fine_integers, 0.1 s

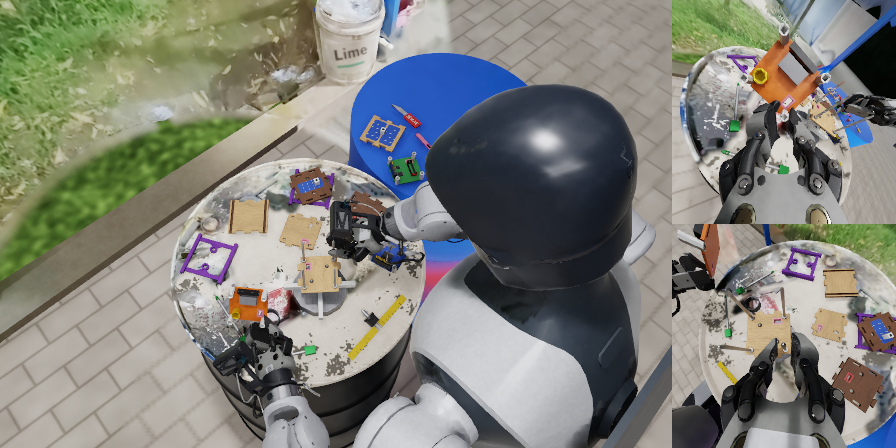R 388 -11 145, 57 58 -58, 71 -71 -2, 18. L 374 198 122, 87 -47 -13, -33 -77 56, 11. Camera -13 398 1192, 36 -37 -86, -72 -70 0
38811,-1077,14508,-23258,-9504,-11824,1765,37450,19751,12231,19555,1005,14676,1068

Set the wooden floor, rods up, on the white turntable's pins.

38446,-1395,15168,-23257,-9504,-11825,1860,37463,19758,12227,19559,1003,14679,0
